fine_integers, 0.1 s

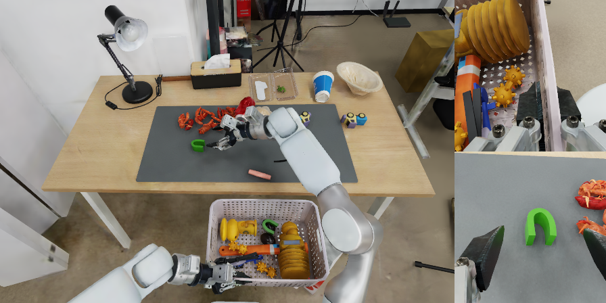R 675 96 97, 28 81 -51, 96 -24 16, 71. L 214 -29 -18, 4 -82 -57, -99 3 -10, 4. Camera -3 -14 863, 62 5 -78, 2 -100 -5
67527,9633,9699,-17947,-15427,-11698,7063,21432,-2937,-1764,15977,-17291,9377,362

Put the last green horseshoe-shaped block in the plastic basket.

68136,10148,9550,-17916,-15474,-11701,7182,21415,-2947,-1770,15966,-17289,9391,0
